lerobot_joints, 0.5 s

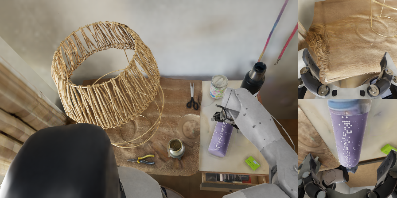R joints 6 -20 -14 -93 6 44 79, 415 -394 119, 3 0 -100, -34 -94 -1, 125. L joints 155 -84 -120 -130 66 -35 2, 247 343 140, 93 -25 -28, -25 -97 4, 126. Camera 2 -198 1086, 49 16 -86, 8 -99 -14
{"right_j1.pos": 5.5, "right_j2.pos": -20.4, "right_j3.pos": -14.1, "right_j4.pos": -93.2, "right_j5.pos": 6.1, "right_j6.pos": 43.9, "right_j7.pos": 79.0, "right_grip.pos": 99, "left_j1.pos": 155.0, "left_j2.pos": -84.0, "left_j3.pos": -120.4, "left_j4.pos": -129.9, "left_j5.pos": 66.2, "left_j6.pos": -35.0, "left_j7.pos": 2.4, "left_grip.pos": 100}

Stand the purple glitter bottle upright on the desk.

{"right_j1.pos": -2.4, "right_j2.pos": -21.4, "right_j3.pos": -14.5, "right_j4.pos": -91.1, "right_j5.pos": 10.2, "right_j6.pos": 42.8, "right_j7.pos": 69.4, "right_grip.pos": 100, "left_j1.pos": 155.0, "left_j2.pos": -84.0, "left_j3.pos": -120.4, "left_j4.pos": -129.9, "left_j5.pos": 66.2, "left_j6.pos": -35.0, "left_j7.pos": 2.4, "left_grip.pos": 100}
